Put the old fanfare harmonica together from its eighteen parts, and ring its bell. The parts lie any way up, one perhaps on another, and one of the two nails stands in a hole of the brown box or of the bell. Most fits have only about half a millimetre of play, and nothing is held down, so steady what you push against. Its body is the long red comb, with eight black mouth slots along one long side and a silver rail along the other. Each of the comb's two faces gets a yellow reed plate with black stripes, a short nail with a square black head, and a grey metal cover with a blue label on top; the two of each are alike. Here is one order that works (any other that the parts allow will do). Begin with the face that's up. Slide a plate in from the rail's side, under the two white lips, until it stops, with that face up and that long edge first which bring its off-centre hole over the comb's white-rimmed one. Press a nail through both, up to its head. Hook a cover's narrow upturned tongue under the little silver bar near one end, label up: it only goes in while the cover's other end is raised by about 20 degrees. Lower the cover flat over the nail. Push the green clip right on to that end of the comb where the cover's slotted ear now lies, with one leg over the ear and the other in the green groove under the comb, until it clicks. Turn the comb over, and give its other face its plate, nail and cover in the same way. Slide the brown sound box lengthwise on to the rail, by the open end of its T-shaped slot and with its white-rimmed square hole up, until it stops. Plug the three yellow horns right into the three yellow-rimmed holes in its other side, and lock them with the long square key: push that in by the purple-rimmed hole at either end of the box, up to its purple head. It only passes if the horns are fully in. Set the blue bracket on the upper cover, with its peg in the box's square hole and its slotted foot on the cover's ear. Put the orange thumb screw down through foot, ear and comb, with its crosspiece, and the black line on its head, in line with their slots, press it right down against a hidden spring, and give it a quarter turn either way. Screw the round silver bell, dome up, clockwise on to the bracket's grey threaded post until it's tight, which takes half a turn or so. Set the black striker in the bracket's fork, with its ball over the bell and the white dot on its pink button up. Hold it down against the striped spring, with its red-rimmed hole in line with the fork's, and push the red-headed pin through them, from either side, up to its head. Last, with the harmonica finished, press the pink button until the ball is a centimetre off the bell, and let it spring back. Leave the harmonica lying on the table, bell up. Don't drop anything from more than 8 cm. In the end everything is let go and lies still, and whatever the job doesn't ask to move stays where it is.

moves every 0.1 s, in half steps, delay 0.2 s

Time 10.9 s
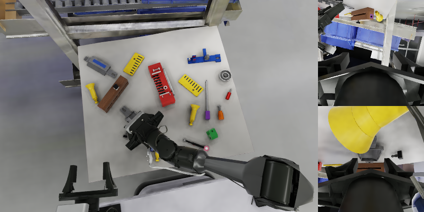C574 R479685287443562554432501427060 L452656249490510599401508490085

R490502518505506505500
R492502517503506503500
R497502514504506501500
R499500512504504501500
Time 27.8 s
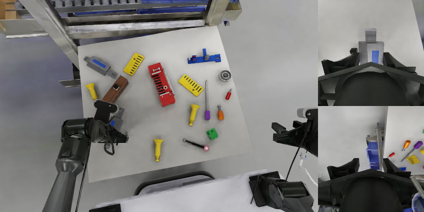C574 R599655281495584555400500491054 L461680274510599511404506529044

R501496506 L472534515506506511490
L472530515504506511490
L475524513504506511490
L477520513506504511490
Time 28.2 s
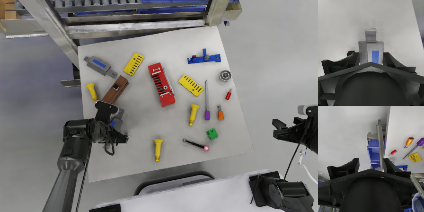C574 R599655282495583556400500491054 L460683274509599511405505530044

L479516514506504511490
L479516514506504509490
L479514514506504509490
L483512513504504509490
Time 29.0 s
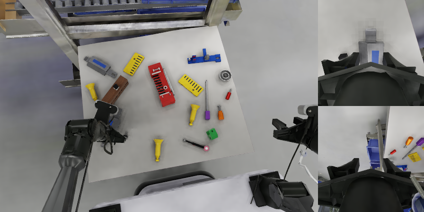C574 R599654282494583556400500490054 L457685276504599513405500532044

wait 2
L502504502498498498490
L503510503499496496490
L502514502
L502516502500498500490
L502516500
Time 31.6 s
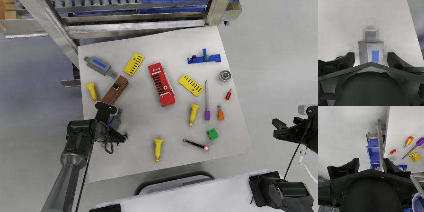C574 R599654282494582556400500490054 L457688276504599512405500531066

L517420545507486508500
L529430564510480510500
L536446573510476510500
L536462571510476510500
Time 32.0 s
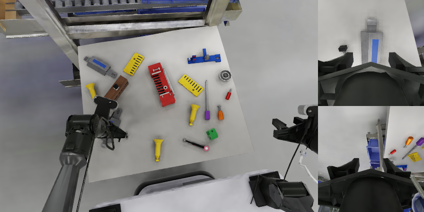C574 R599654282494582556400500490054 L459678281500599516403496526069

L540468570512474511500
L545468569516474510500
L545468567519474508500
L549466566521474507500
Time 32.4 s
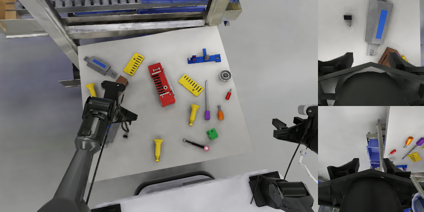C574 R599654282494582556400500490054 L467674293492598520401490512069

L551466566523474505500
L552464562523476505500
L556464561526478503500
L559462558526478502500
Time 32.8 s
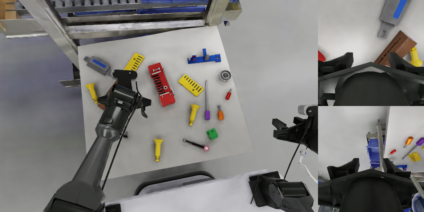C574 R599654282494582556400500490054 L476673303487595528401487497069

L558462553527478500500
L561462552529478498500
L563460550531478496500
L562458546531480496500
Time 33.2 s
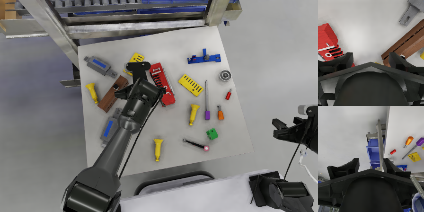C574 R599654282494582556400500490054 L487672311483592535402489483069

L558460543531482496500
L553460538529484496500
L544460534528488496500
L536456530527490498500
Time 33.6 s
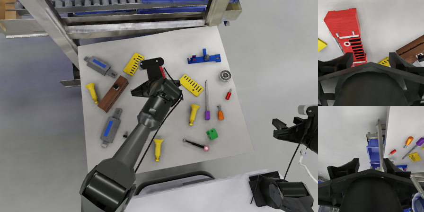C574 R599654282494582556400500490054 L498674317481588543404493471069

L525452526525494497500
L517458526521496498500
L509462524519498498500
L505464524518500500500
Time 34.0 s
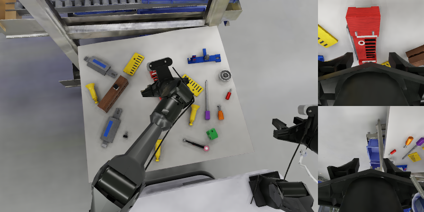C574 R599654282494582556400500490054 L504675319480586547406497466069

L504464521518500500500
L504464519518502502500
L504466519516502501500
L503466517514502501500
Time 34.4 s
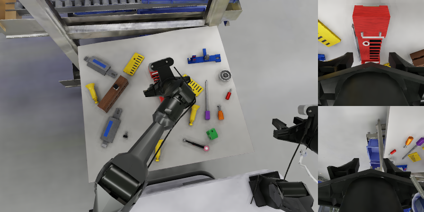C574 R599654282494582556400500490054 L505677321480585549407499464069

L499464514514502503500
L497456514514504503500
L497452512514504503500
L496452511514504503500
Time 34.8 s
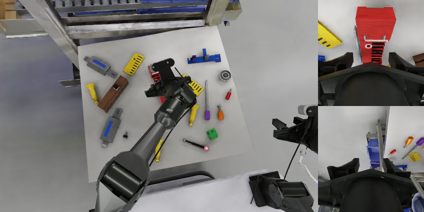C574 R599654282494582556400500490054 L506679322480585549407499463069

L496452511514504503500
L496452511514504503500
L496456507512502503500
L499466506508502500500
L499480504
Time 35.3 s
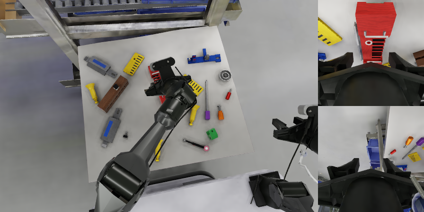C574 R599654282494582556400500490054 L505676323480583552407499464069

L500492502
hold
hold
hold
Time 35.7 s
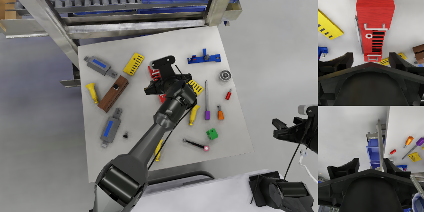C574 R599654282494582556400500490054 L505673323480582554406500465069

L495516503500500502500
L491536504498498502500
L489544504
L489548502
L489548502495498503500
L489548502495496503500
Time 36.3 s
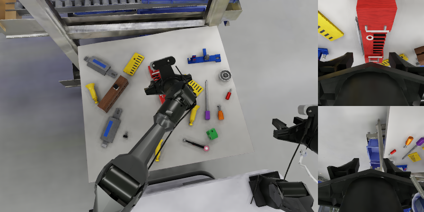C574 R599654282494582556400500490054 L506676323481582554406501466069

L487546503
L487544503
L487536503
L487534503
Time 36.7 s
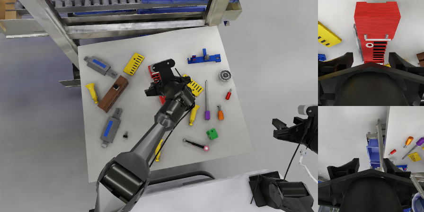C574 R599654282494582556400500490054 L505681324480582554406500465069

L487534501
L487536501
L487530501
L493526503498498500500
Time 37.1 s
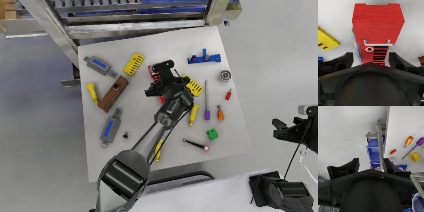C574 R599654282494582556400500490054 L505684325480582554406500465069

L497520503500498498500
L498518502
L494518499
L493518496
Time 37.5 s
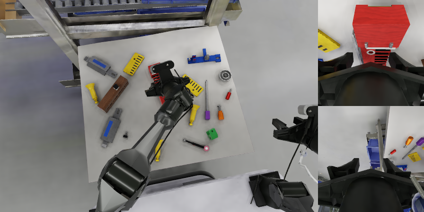C574 R599654282494582556400500490054 L506685326481581556406502466069

L491518496
L493518496
L493518496
L493514496
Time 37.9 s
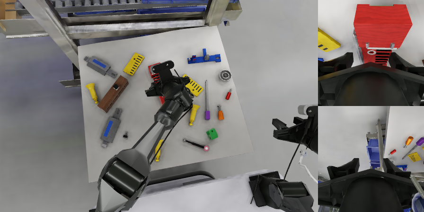C574 R599654282494582556400500490054 L506685326481581556406502465069

L492510498
L494504499
hold
hold
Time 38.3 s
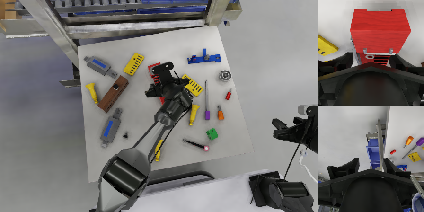C574 R599654282494582556400500490054 L505687325480582554406501465069

hold
hold
L500500500500500502460
L500500500500500502460
L500500500500500500460
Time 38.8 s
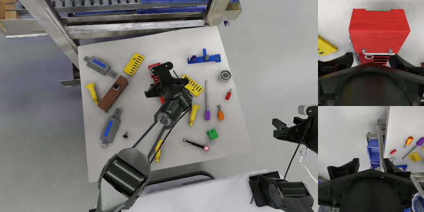C574 R599654282494582556400500490054 L505687325480582554407501465056

L500500500500500500460
L500500500500500500460
L500500500500500500460
hold
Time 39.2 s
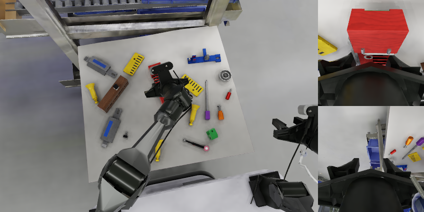C574 R599654282494582556400500490054 L505687325480582554407501464055

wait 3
L497468495498504502490
L496438491493508503490
L492436480487520505490
L492436472481530502490
L493450468482540500490
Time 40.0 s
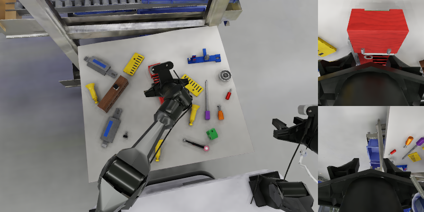C574 R599654282494582556400500490054 L504684323479584550405496468055

L495464466480544500490
L498478463480544500490
L500486461480546498490
L504488460482546496490
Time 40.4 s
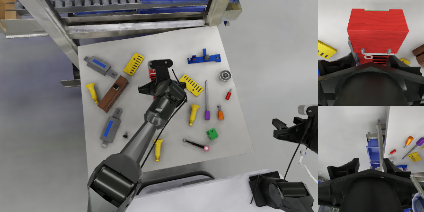C574 R599654282494582556400500490054 L501679318488589543401491491055

L508488461485548493490
L512488462488548491490
L514488462488548489490
L518488465491548486490
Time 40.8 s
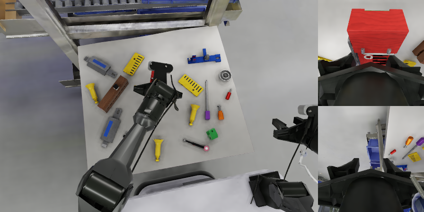C574 R599654282494582556400500490054 L500679311497594534402491518055

L522490464493548484490
L524490464494548482490
L527488467496548479490
L529486471501548478490
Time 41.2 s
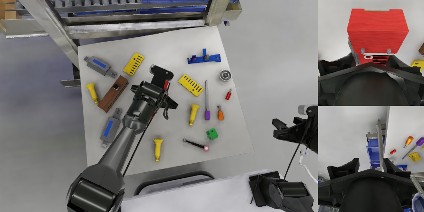C574 R599654282494582556400500490054 L499678305508596527410496544055

L531486472503546476490
L532486474505544475490
L534486477508544473490
L535486479510544471490
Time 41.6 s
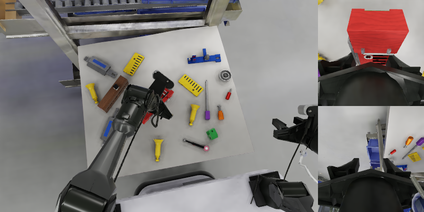C574 R599654282494582556400500490054 L500678299521596520426502567055

L537486481513542470490
L536486483515540468490
L538486486515538468490
L537492488517536467490
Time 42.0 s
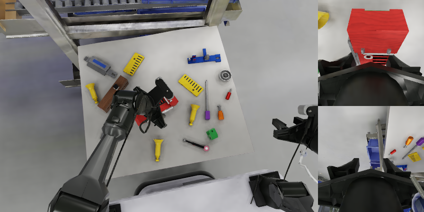C574 R599654282494582556400500490054 L501678295534593517447504585055

L537498489519536467490
L533504497515522470490
L530506504509510475490
L527506508505498478490
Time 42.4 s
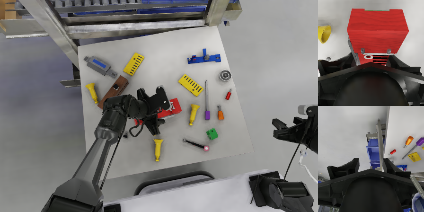C574 R599654282494582556400500490054 L503680292546587515470500595055

L527508508500496480490
L525510505498494481490
L525512505498494481490
L525512505496492483490
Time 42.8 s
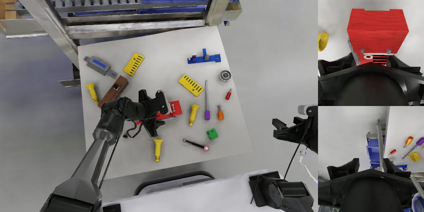C574 R599654282494582556400500490054 L503681292549586516474497596055

L525508505496492483490
L523502505496490483490
L523498505494490482490
L523496505494490482490
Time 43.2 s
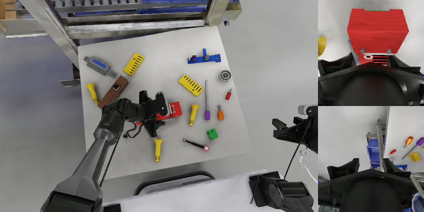C574 R599654282494582556400500490054 L503684292550585517475496597055

L523496505493490484490
L523496505493490484490
L522494505495492485490
L520492504497494487490
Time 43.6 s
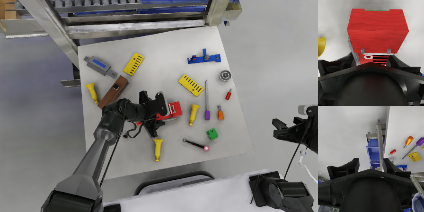C574 R599654282494582556400500490054 L504684292551584516474497596055

L514492503498494491490
L508494502499496496490
L504496501
hold
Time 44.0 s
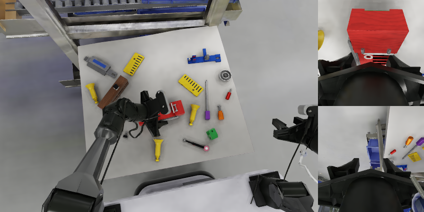C574 R599654282494582556400500490054 L506684293555582517471500596055

hold
L503504497497500497490
L503510495495500497490
L504514493493500496490
L501518496
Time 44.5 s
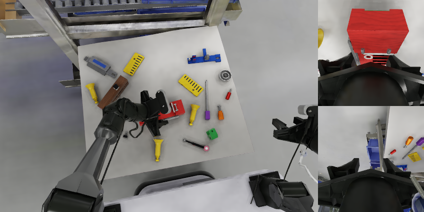C574 R599654282494582556400500490054 L507684293555582517470501595055

L498520500498502500490
L496516499
L496510499
L497506497
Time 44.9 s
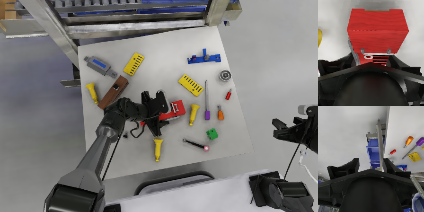C574 R599654282494582556400500490054 L507686293556581516470503595055

L497504497
L497504497
L497504497
L497504497
L498502498
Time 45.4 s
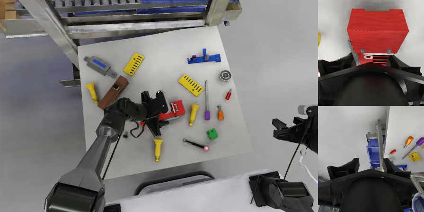C574 R599654282494582556400500490054 L507686293556581516470502595055

hold
hold
L500500498500500500520
L500500498500500500520
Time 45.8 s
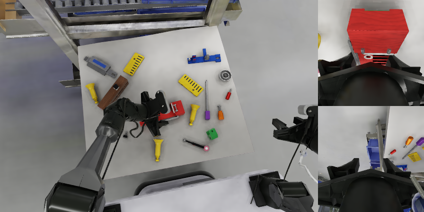C574 R599654282494582556400500490054 L506687293556581516470502595055

L500500498500500500517
hold
hold
hold
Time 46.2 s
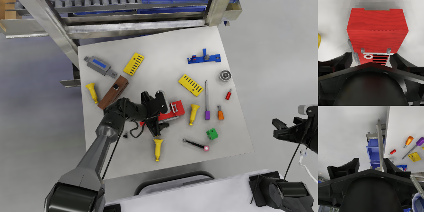C574 R599654282494582556400500490054 L506687293556581516470503595073

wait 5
R477498522500490500505 L496486499
R456494542500478500505 L490472498
R454494545500476500500 L488470497
R448496550502474500500 L483468494498498502500
R440498553502470502500 L480466496497496503500
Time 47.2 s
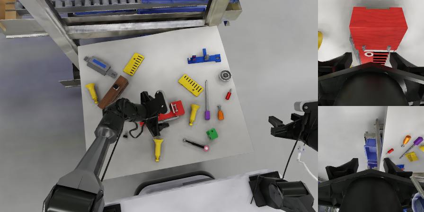C574 R595654287490583555401500483058 L506684292556581516470502595073

R433498557502468502500 L478462497
R426500558503466503500 L462458496497486503500
R423504555503468503500 L446456493497478505500
R421504553505468503500 L437458491494472507500
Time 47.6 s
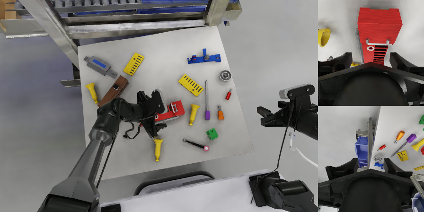C574 R586655296481584552405499468058 L503679291555582517467503594073

R420506548505470503500 L434468484492468507500
R419508546505470503500 L435474480491468506500
R419508544505472505500 L435478480491468506500
R418510540507474506500 L437482478492466507500
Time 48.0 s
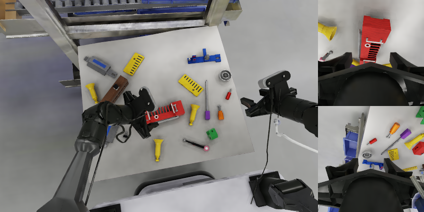C574 R574657304472583548412498452058 L493671289550583524452503588073

R416512537507474506500 L437484478492466507500
R417512533507474504500 L439486481492466507500
R418514530507476504500 L438488483494466507500
R416516527507476506500 L439492481494464507500
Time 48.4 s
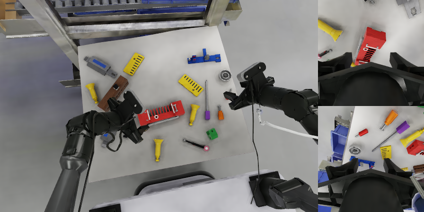C574 R561662312465583544420498440058 L484666285543585530438505578073

R417516523507478506500 L439494481494464507500
R420518522509478506500 L439494479494464507500
R421520518509480506500 L437494478494462507500
R427516515509482506500 L441498481494464507500
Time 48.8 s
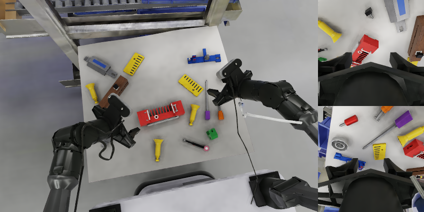C574 R549670317460582540428498431058 L475662280535587535424505565073

R442522512509486506500 L435498478497460505500
R453526510507490506500 L428496472497456505500
R469508504507494506500 L423496467499450506500
R482488498507498506500 L421496467498448508500
